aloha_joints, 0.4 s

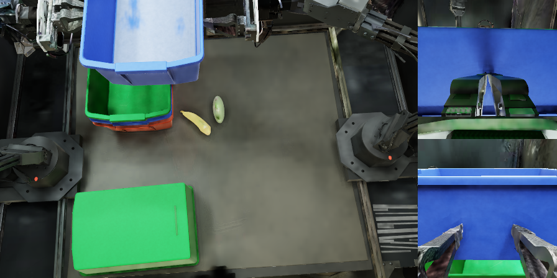R joints -37 -8 13 86 35 90, 206 -2 430, 3 100 -10, 100 -2 1, 63. L joints 80 -30 31 -85 82 -86, 209 220 426, 0 -100 -8, 100 0 -1, 0. Camera -285 9 1061, 31 -1 -95, -6 -100 -1
[1.399, -0.519, 0.546, -1.476, 1.425, -1.508, 0.00, -0.649, -0.145, 0.226, 1.498, 0.616, 1.565, 0.97]

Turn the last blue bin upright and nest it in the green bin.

[1.555, -0.452, 0.601, -1.430, 1.607, -1.380, 0.00, -0.557, 0.027, 0.145, 1.521, 0.556, 1.507, 0.97]
